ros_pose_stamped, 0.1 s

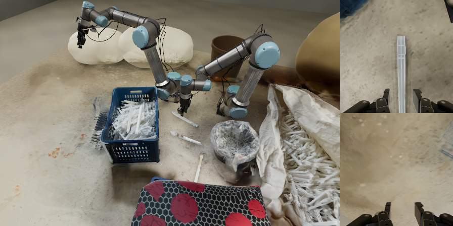R 122 -984 392, 31 -38 -87, 65 76 -10, 42. L 230 -74 71, 0 0 -100, -95 30 0, 42. Camera 1148 168 1066, -64 -25 -72, -36 93 0
right_pose: {position: {x: 0.1222, y: -0.9845, z: 0.3920}, orientation: {x: 0.322, y: 0.912, z: -0.132, w: 0.216}}
right_gripper: {position: 0.0422}
left_pose: {position: {x: 0.2302, y: -0.0744, z: 0.0713}, orientation: {x: -0.591, y: 0.807, z: 0.003, w: 0.000}}
left_gripper: {position: 0.0418}

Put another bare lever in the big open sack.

right_gripper: {position: 0.0417}
left_pose: {position: {x: 0.2275, y: -0.0701, z: 0.0662}, orientation: {x: -0.596, y: 0.803, z: 0.002, w: 0.000}}
left_gripper: {position: 0.0421}
